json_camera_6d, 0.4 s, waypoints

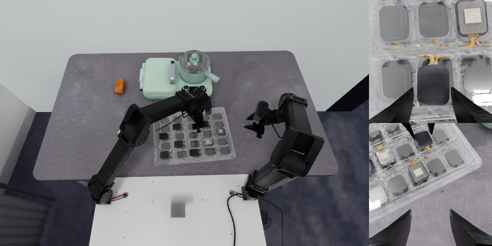R 283 0 906, -58 18 79, 37 -81 45, 43. L 88 0 1020, 40 43 81, 5 87 -48, 42. Camera 916, 2 -48 -88
{"right": {"position": [0.283, 0.000, 0.906], "rotation": [-0.728, -0.553, -0.405, 0.366, -0.813, 0.453], "gripper": 0.043}, "left": {"position": [0.088, 0.000, 1.020], "rotation": [0.916, -0.231, -0.327, 0.048, 0.875, -0.482], "gripper": 0.042}}

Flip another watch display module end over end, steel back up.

{"right": {"position": [0.283, 0.000, 0.906], "rotation": [-0.728, -0.553, -0.405, 0.365, -0.813, 0.454], "gripper": 0.055}, "left": {"position": [0.089, 0.000, 1.020], "rotation": [0.918, -0.225, -0.328, 0.043, 0.876, -0.480], "gripper": 0.027}}
